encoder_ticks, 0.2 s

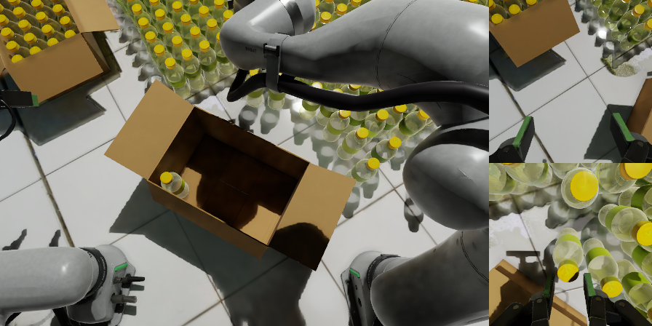R joints 14 20 21 -103 -9 123 22, 541 -43 198, 1 0 -100, 30 -95 0, 39. L joints 6 -62 7 -161 1 125 10, 343 445 370, 44 -2 -90, 3 -100 4, 90. Camera 57 -47 925, 28 3 -96, 2 -100 -3
2203,2281,2286,871,1947,3450,2303,39,2113,1346,2130,215,2056,3473,2161,90

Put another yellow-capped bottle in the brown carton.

2202,2288,2288,881,1950,3436,2295,39,2113,1346,2130,215,2056,3473,2161,90
